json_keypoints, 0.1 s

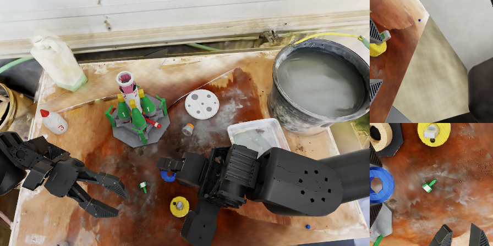R 319 17 155, 30 41 -86, 31 81 49, 45. L 251 153 125, -44 -81 -38, -71 58 -40, 46. Camera 155 -5 761, 44 -3 -90, -7 -100 0
{"right": {"points": [283.1, -32.2, 258.1, 308.7, -9.8, 138.6, 328.9, 43.0, 170.4]}, "left": {"points": [303.8, 250.5, 170.8, 227.1, 171.9, 112.1, 274.1, 133.9, 138.8]}}

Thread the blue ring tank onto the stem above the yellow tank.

{"right": {"points": [280.6, -23.7, 258.8, 304.6, 3.9, 144.1, 312.0, 20.9, 151.5]}, "left": {"points": [297.5, 245.5, 181.3, 222.6, 180.0, 106.5, 265.0, 136.4, 131.1]}}
